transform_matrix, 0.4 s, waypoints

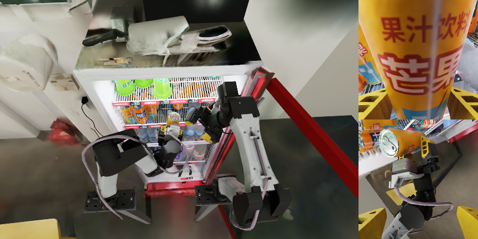R 190 -133 239, 20 56 -81, -43 -69 -58, 79. L 289 -35 74, 97 -14 -21, -18 -97 -16, 55. Camera -151 -48 852, 53 -3 -84, -6 -100 0
right matrix: 0.882 -0.426 0.203 0.190 -0.462 -0.691 0.555 -0.133 -0.096 -0.583 -0.806 0.239; gripper: 0.079
left matrix: 0.177 -0.176 0.968 0.289 -0.190 -0.971 -0.142 -0.035 0.966 -0.159 -0.206 0.074; gripper: 0.055

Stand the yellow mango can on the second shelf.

right matrix: 0.881 -0.430 0.200 0.190 -0.465 -0.705 0.535 -0.135 -0.089 -0.564 -0.821 0.235; gripper: 0.080
left matrix: 0.154 0.000 0.988 0.299 -0.035 -0.999 0.006 -0.025 0.987 -0.035 -0.154 0.071; gripper: 0.035
